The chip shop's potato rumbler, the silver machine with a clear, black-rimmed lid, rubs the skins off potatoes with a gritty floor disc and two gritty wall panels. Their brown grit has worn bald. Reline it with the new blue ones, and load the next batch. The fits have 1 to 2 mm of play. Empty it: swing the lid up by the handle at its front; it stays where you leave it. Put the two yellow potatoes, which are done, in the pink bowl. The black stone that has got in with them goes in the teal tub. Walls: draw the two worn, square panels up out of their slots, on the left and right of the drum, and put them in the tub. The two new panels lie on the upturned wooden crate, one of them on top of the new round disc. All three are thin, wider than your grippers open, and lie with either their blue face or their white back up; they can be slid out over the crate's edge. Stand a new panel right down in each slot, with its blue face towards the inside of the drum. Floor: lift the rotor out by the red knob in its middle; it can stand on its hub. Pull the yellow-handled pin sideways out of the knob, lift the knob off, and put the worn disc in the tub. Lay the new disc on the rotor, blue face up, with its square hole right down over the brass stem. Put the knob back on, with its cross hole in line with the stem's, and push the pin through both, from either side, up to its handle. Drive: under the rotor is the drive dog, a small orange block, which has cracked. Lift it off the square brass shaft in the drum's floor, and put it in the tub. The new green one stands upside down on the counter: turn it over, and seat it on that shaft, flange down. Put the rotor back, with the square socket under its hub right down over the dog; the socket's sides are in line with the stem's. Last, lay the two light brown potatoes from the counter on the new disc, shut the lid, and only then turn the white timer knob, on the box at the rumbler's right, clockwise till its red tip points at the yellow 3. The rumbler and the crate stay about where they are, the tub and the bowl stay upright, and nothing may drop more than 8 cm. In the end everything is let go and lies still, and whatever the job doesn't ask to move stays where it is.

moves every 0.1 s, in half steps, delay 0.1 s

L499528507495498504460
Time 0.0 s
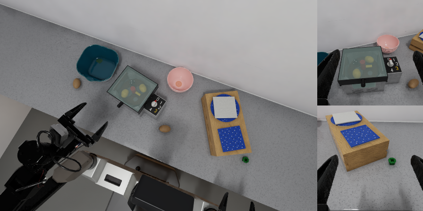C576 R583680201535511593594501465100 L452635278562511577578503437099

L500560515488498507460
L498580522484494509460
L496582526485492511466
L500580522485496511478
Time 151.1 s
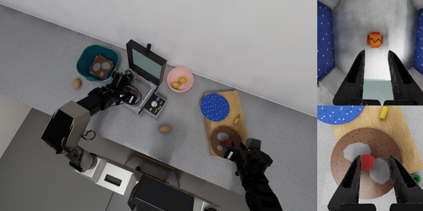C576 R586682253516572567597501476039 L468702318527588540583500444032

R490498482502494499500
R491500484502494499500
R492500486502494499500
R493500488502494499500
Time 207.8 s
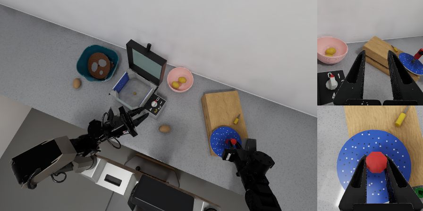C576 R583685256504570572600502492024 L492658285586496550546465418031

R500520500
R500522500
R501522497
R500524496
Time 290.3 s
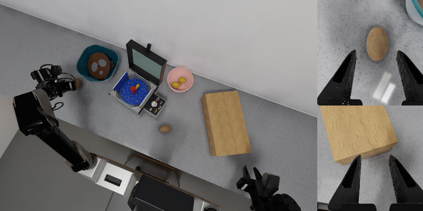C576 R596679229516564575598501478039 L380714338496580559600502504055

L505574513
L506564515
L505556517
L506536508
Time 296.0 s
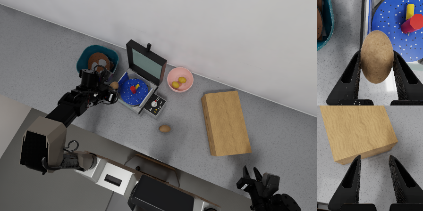C576 R596679229516564575598501478039 L450687319529581552586502449041

L562530492496510500490
L542546498496508500490
L520562502
L510574502
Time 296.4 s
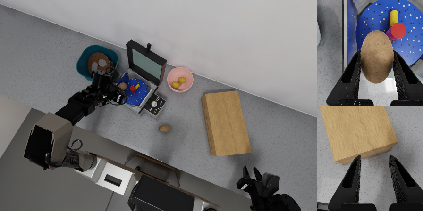C576 R596679229516564575598501478039 L459693320533580550583501444041

L505574502
L504572500
L504546498
L502524495
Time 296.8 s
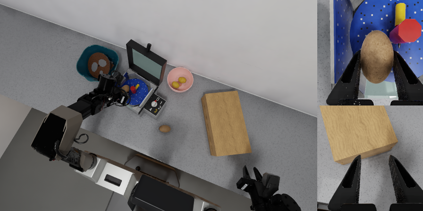C576 R596679229516564575598501478039 L459704320532582548583500444041

L501508497498500501514
L502504499500500500510
L501504497500500500506
L501504497
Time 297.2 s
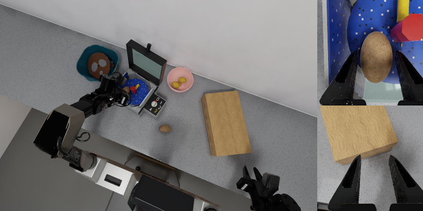C576 R596679229516564575598501478039 L460705321532581548583500444050

L501504497
L501504497
L498482496
L497460493
L497436497
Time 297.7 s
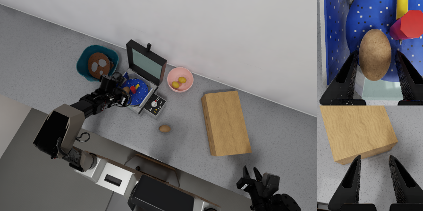C576 R596679229516564575598501478039 L459703319531583546583500444050

L497422499
L497432499
L497444499
L498468501
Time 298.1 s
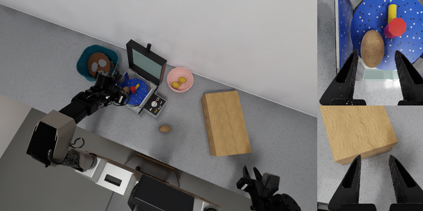C576 R596679229516564575598501478039 L459692318532582547583500444050

L497484503
L497494503
L496498502
hold
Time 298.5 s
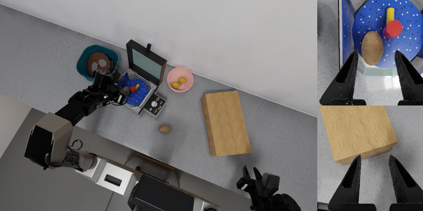C576 R596679229516564575598501478039 L459690318532582548583500444050

hold
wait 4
L519500477498510505506
L538500456498518510506
L555498440496526510500
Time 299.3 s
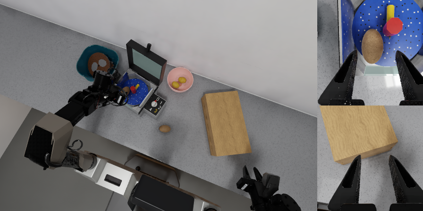C576 R596679229516564575598501478039 L461691315531584545581502441055

L560496436496530510500
L551496446498526510500
L554500447498526510500
L557502444496526510500
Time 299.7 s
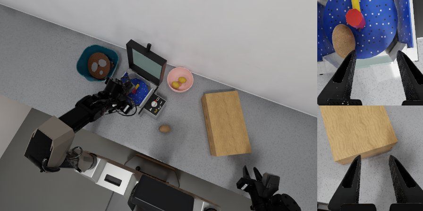C576 R596679229516564575598501478039 L470690304531587538569507428055

L552502448495524509500
L555506449494526511500
L559510449495528513500
L555510455494524511500
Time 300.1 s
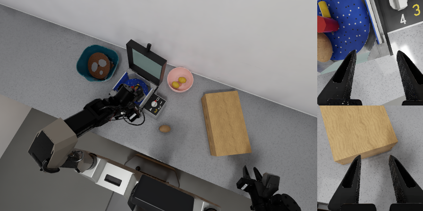C576 R596679229516564575598501478039 L479690295531590531556509418055

L557516455494524511500
L561520453493528514500
L554520458494524511500
L555526460495524513500
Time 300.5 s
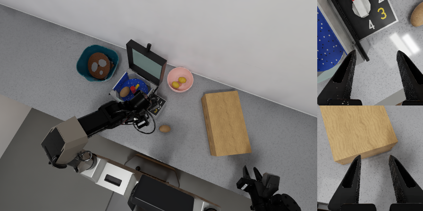C576 R596679229516564575598501478039 L489692288528593523542509410055

L558530456494526516500
L551528461493522514500
L551536461493524514500
L554540462492526516500
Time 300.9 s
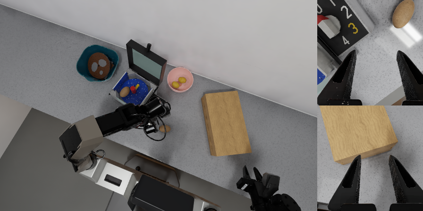C576 R596679229516564575598501478039 L498696281523596515528508404055

L547536467493522514500
L537544474493518514500
L530544479495518513500
L526540480494516511500
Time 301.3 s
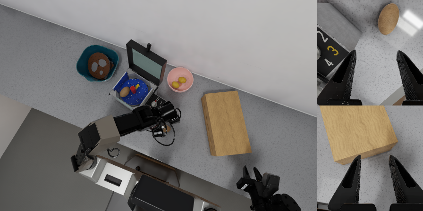C576 R596679229516564575598501478039 L505702277517598509514507401055

L521536483496512510500
L514526488497508508500
L511522489498508505500
L510518492498508505500
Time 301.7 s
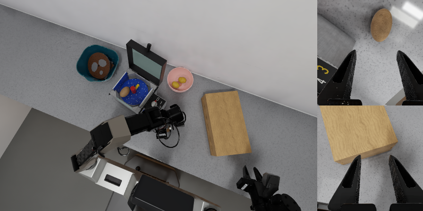C576 R596679229516564575598501478039 L508706275513599506507505400055

L510516492498508505500
L510518492498508505500
L508518492498506505500
L510518492498506505500
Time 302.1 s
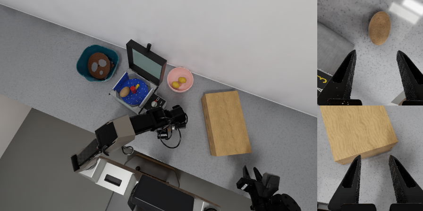C576 R596679229516564575598501478039 L510709275510599504503504400055

L506514493497504503500
L504510494
L500504496
hold
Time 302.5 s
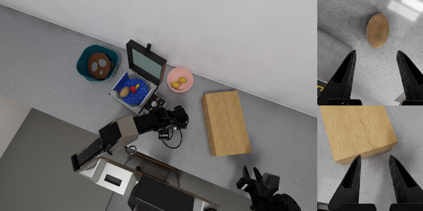C576 R596679229516564575598501478039 L510711274509600503501503400055

hold
L500500496
L500500496
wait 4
L502530499
L502558499501502502500
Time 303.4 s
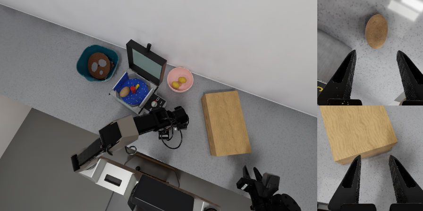C576 R596679229516564575598501478039 L511712274510599503501503400055

L499572498
L497572497
L497562499
L498554501
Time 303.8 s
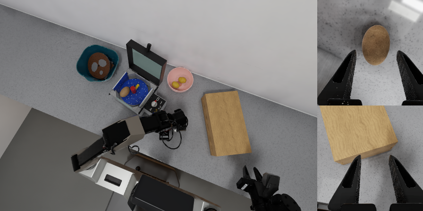C576 R596679229516564575598501478039 L511724273509600503500503400055

L499532503
L499516503
L499506503500500500474
L499502503500500500474
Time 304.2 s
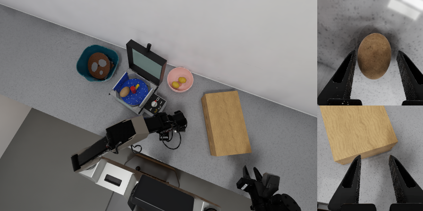C576 R596679229516564575598501478039 L511729273507600502500502400044

L499502503502500499485
L500502504502500499490
L501500502500500500490
L501500502500500500490
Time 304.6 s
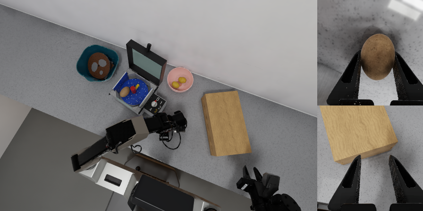C576 R596679229516564575598501478039 L511729273508600502499502400040

L501478502
L501456502
L503438501
L505426502
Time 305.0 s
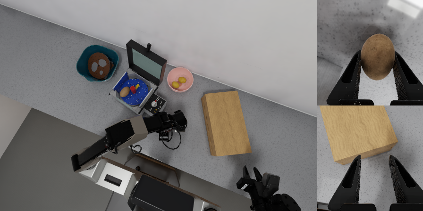C576 R596679229516564575598501478039 L510724273506600502499502400040

L505434502
L505446502
L503470501
L502488499
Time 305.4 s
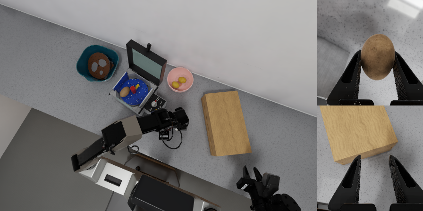C576 R596679229516564575598501478039 L511714273507600502499502400040

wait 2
L502496499
L502496499
L487472510500490500490
L474446520502482499490
L459420537503474497490
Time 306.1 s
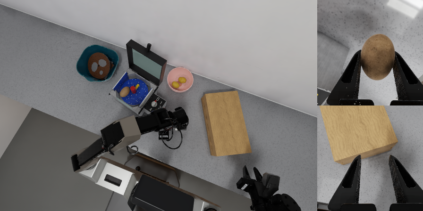C576 R596679229516564575598501478039 L508710274506600502504502400040

L450408551502468495490
L445422555502468495490
L449442554502470495490
L451456549501472497490
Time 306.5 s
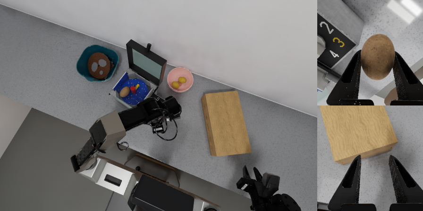C576 R596679229516564575598501478039 L499697282507600505524503403040

L448464552501472497490
L445470555501470497490
L445474551500472500490
L445478549500472500490
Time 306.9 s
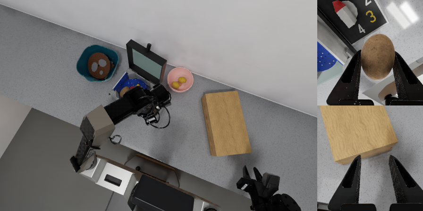C576 R596679229516564575598501478039 L489691291506600506541503409040

L444482554501470497490
L445484551501472497490
L443488550501470497490
L441494551500468500490
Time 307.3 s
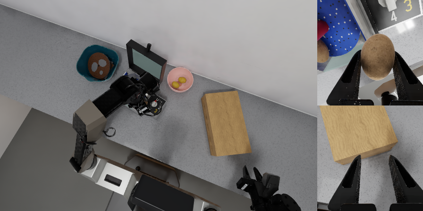C576 R596679229516564575598501478039 L480688300506600507556503417040

L448496546500474500490
L457506542498478501490
L464514539496480502490
L476534530496486502490
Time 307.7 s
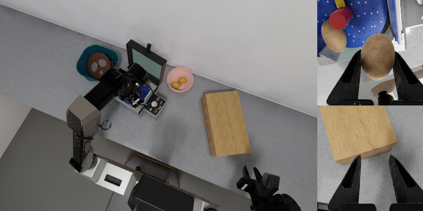C576 R596679229516564575598501478039 L472688307505599509568503427040

L486552519496492502490
L494564507
L496564502
L496562500
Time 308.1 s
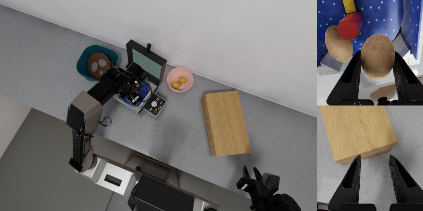C576 R596679229516564575598501478039 L471698310505600508570502429040

L496558500
L496534500
L496514500
L498502501500500500514
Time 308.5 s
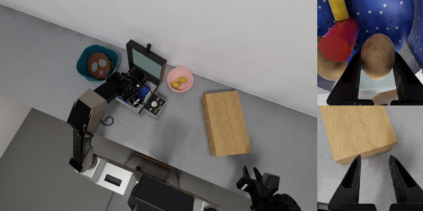C576 R596679229516564575598501478039 L470706310504600506570502429040

L499500503500500500510
L498502501500498500506
hold
hold
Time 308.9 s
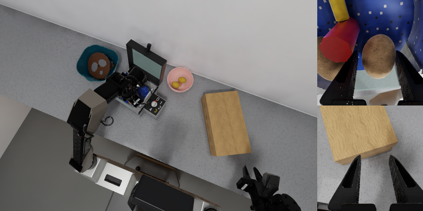C576 R596679229516564575598501478039 L470706310504600507570502429050

hold
L498478501
L500456500
L501436502
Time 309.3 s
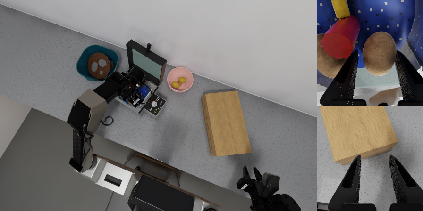C576 R596679229516564575598501478039 L470703309503600506571502429050

L501430502
L503440503
L503452503
L503476503
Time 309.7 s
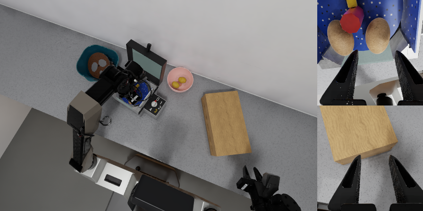C576 R596679229516564575598501478039 L470690309504600507571502429050

L501494502
hold
hold
hold
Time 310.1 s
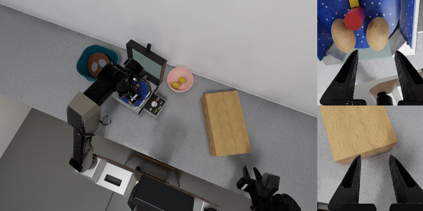C576 R596679229516564575598501478039 L470689310504600508571502429050

L509484516510498492482
L516466534521496483482
L522450547529494475490
L523438549532494472500
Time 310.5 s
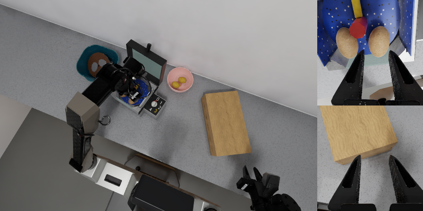C576 R596679229516564575598501478039 L473685315513598518572503431033

L523436549532494474500
L520436548532492474500
L522438547532492474500
L520438548532494474500
